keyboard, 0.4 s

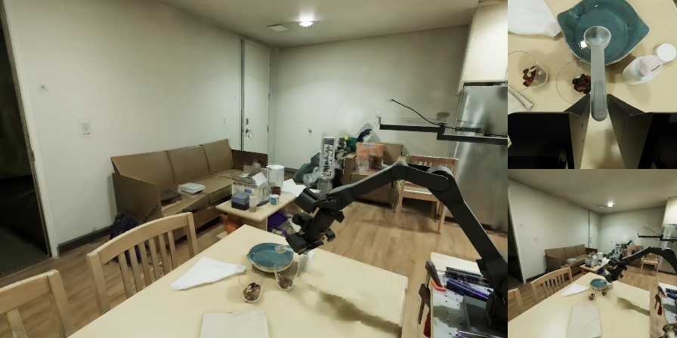R 173 488 782, -32 90 29, 80 9 59, 18. Camera 624, 0 25 97, 100 -1 0

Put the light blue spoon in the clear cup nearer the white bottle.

> a5 r22 s45 k11 e5 l5 x7
